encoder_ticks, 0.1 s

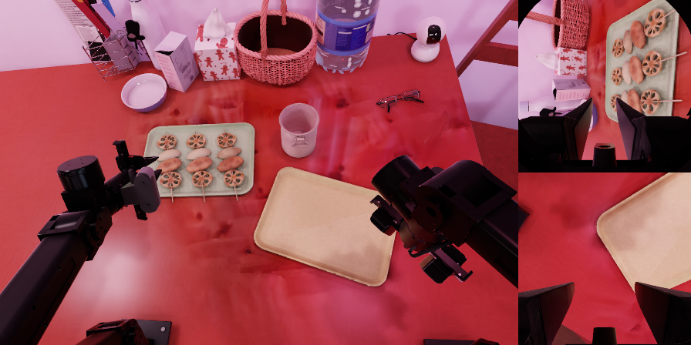R joints 34 78 69 -80 7 83, 194 -196 169, 8 -9 -99, 74 67 0, 65. L joints 10 68 36 -3 24 93, 355 300 164, 81 -27 -52, -55 -5 -83, 30. Camera 2 -4 778, 48 11 -87, 7 -99 -9
2430,2936,2829,1143,2132,2987,65,2156,2823,2463,2015,2322,3105,30

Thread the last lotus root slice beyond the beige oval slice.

done
